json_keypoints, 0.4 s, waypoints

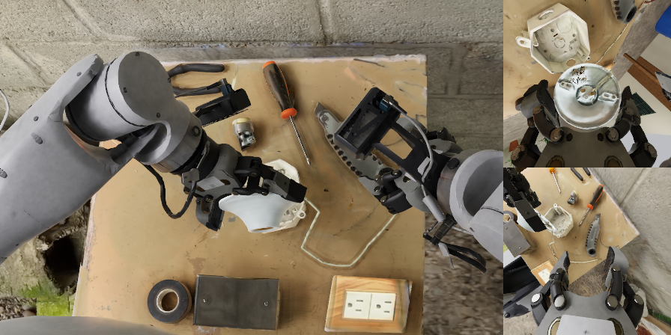R 370 -163 143, 40 58 -71, 82 -57 0, 67. L 317 -15 98, -25 -51 -82, 12 -86 50, 115. Camera 106 -192 956, 29 22 -93, 9 -98 -20
{"right": {"points": [321.1, -232.6, 228.5, 333.8, -138.2, 143.4, 405.3, -188.0, 143.4]}, "left": {"points": [346.7, 46.4, 196.6, 324.9, -73.0, 131.5, 309.3, 42.8, 64.2]}}

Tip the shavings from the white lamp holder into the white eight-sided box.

{"right": {"points": [321.1, -232.5, 228.4, 333.6, -138.1, 143.3, 405.5, -188.2, 143.4]}, "left": {"points": [368.4, 55.5, 187.4, 351.4, -67.2, 130.9, 308.6, 35.7, 66.7]}}
